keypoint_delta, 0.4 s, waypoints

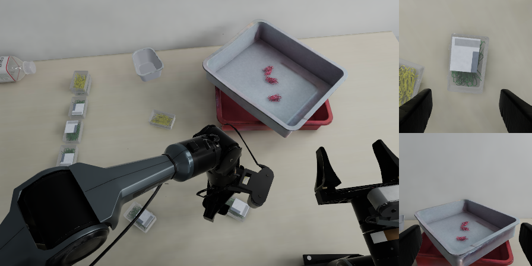R 268 462 223, -14 -3 99, 99 0 14, 100. L 66 661 206, 15 99 -8, -42 -1 -91, 66. Camera 721, 1 87 49, 100 -1 0

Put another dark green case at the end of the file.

R500500500500500500500499500 L525497490491501496505501500
